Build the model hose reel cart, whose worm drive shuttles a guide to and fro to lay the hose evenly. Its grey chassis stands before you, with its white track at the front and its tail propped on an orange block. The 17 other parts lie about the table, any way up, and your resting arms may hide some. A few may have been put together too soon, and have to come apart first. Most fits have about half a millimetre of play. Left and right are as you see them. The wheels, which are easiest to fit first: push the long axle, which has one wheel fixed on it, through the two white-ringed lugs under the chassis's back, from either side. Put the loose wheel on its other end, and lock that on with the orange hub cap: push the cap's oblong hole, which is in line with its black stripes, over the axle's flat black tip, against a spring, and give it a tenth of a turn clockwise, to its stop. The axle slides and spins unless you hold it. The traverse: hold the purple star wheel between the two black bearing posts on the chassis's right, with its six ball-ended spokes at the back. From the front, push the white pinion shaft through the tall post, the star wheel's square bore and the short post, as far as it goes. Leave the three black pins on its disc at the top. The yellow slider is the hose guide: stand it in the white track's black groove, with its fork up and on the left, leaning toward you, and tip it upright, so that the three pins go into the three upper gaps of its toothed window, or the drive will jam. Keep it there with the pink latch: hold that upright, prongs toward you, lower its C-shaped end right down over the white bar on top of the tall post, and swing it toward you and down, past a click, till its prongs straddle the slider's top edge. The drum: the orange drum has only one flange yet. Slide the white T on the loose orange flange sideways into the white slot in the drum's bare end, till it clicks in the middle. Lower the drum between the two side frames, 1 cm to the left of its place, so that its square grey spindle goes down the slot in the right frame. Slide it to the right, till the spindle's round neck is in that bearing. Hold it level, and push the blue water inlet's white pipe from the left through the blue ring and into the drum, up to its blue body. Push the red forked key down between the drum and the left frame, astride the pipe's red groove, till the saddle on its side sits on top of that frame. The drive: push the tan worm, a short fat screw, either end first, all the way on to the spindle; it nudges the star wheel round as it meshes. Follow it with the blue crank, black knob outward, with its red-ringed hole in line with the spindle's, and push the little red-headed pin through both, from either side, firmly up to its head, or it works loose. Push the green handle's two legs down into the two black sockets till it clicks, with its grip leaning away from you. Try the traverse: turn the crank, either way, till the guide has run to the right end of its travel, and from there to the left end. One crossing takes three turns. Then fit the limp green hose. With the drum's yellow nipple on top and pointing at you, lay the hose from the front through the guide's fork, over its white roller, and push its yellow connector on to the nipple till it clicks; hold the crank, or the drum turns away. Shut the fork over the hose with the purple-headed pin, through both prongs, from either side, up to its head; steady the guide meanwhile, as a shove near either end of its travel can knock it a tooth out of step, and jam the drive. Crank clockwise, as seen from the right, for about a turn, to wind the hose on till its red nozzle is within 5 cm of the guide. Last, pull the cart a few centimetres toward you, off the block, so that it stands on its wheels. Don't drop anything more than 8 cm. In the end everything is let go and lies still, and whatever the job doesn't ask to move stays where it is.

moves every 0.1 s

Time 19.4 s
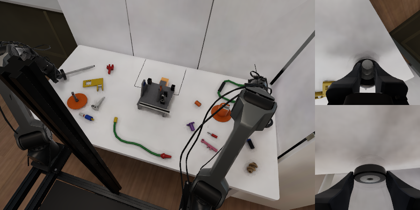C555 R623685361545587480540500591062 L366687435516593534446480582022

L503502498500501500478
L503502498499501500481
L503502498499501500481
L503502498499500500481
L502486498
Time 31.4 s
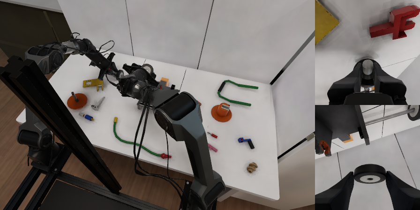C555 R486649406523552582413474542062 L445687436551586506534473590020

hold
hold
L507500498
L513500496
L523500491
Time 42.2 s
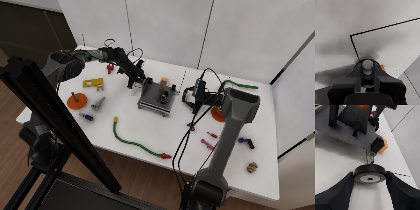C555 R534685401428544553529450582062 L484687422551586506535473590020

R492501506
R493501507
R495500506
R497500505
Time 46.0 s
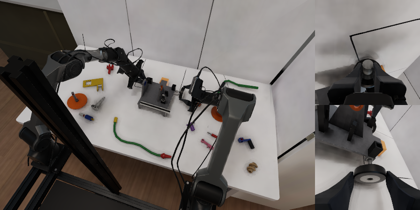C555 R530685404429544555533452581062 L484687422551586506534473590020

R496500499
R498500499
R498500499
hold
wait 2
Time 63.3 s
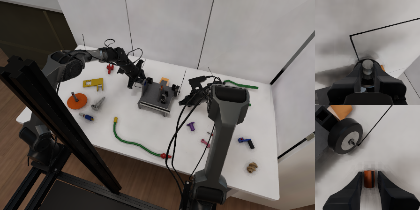C555 R539692395474587543592509537030 L484687422551586506534473590020

R510473487
R513459485502502500500
R517452486503503499500
R524453490504508496500
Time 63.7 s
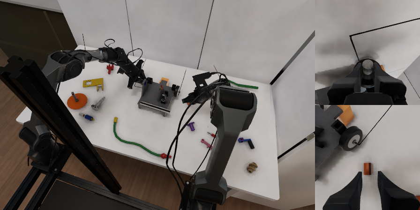C555 R543680392477586546593506536030 L484687422551586506534473590020

R529455493505511494500
R537476494503513489500
R543496493500514486500
R539506494499511487500
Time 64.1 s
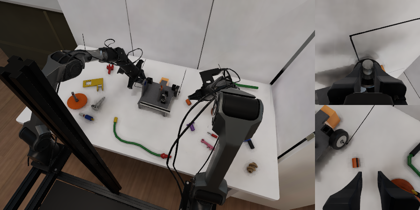C555 R551673390489586549597497526030 L484687422551586506534473590020

R542506498502511485500
R545504502506511483500
R536502503506509487500
R529498510511505489500
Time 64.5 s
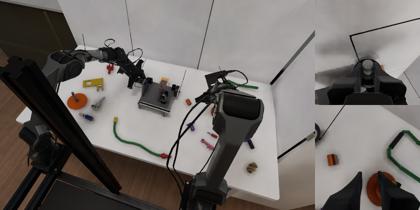C555 R564676389510584553597479514030 L484687422551586506534473590020

R524494516516502490500
R512494517517499493500
R501495514513496499500
R487496514513491504500
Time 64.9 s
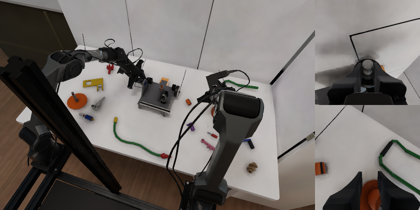C555 R567675393516576564595471511030 L484687422551586506534473590020

R471500508510486511500
R460504503508483515500
R469504499504488513500
R471506493500489512500
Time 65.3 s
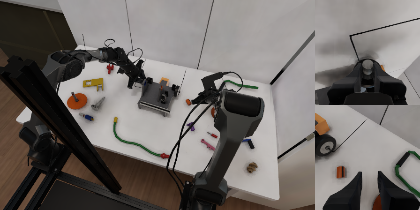C555 R557676395496570571595481524030 L484687422551586506534473590020

R473507490498490512500
R473508488497491512500
R479511488497493510505
R486511489497496507505
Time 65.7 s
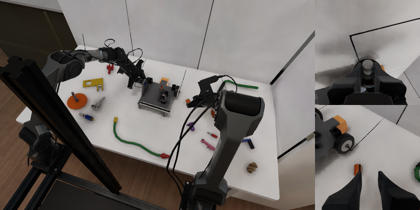C555 R547679391480570568594494534033 L484687422551586506534473590020

R491511491498498505500
R493510492498499504500
R495508494499499503500
R496506495
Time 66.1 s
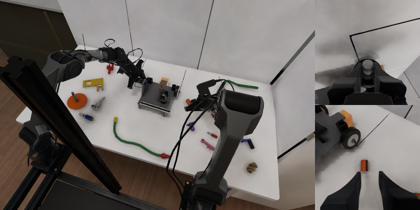C555 R545682388476571566593498536034 L484687422551586506534473590020

R496505496500499502500
R496505496
R495505496500499503500
R496503497
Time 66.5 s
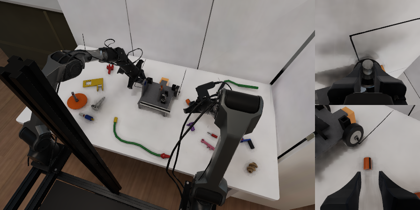C555 R543684387474571565593500537034 L484687422551586506534473590020

R498501499
hold
hold
hold
R497506507502500496500
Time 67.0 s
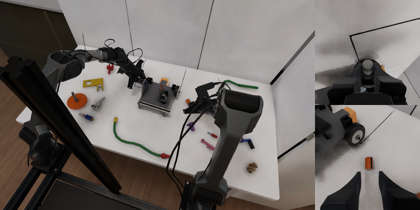C555 R543684387473571565593500537034 L484687422551586506534473590020

R493512514503500492500
R491516518504500490500
R492515519503501491500
R496512517503501494500
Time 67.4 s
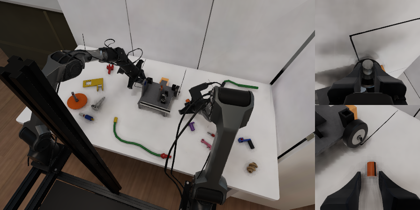C555 R539690391479571568592492537034 L484687422551586506534473590020

R498509516502501496500
R500505511
R500501507
R500499504
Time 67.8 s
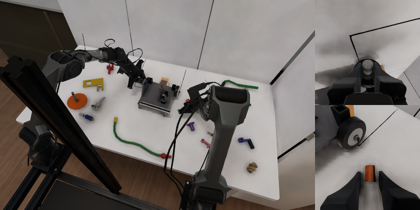C555 R540692393481571568593489536034 L484687422551586506534473590020

R500498504
R500498503500500500465
R500498503500500500465
R499499502500500500480
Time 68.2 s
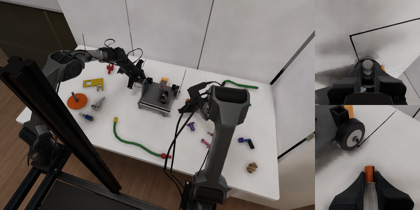C555 R540692394482570569593489536020 L484687422551586506534473590020

R499499501500500500480
R499500501500499500481
R500484500
R500469500
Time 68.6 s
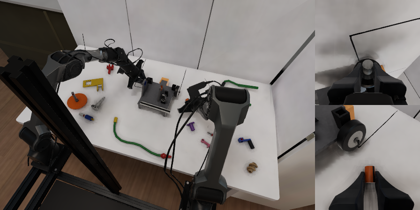C555 R539690394481571568592489537020 L484687422551586506534473590020

R500471500
R500481501
R501493500
R501497500
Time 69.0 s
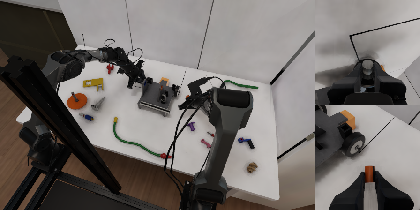C555 R539685394481571568592490537020 L484687422551586506534473590020

R500497500
R500497501
R500498500
R501499500
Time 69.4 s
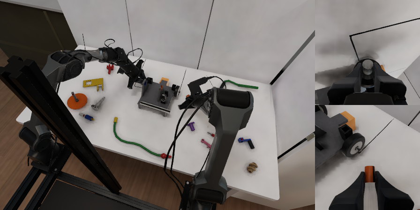C555 R539684394481570568592489537020 L484687422551586506534473590020

hold
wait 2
R501501502503495496490 L498499501493500502490
R503502503507489492490 L497499501486500505490
R503502505510484490490 L497498501481500508490
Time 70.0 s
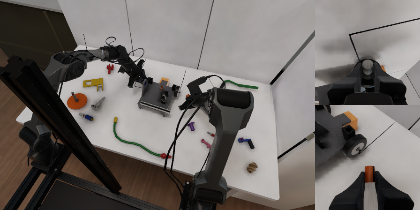C555 R539684395480569570589483543020 L484687422549587499536481591020

R502503506510483490490 L495498500479499509490
R501504505510482489490 L495498501485498506490
R500503506511481489490 L495499501492498503490
R501502507511481489490 L495499501497498501490
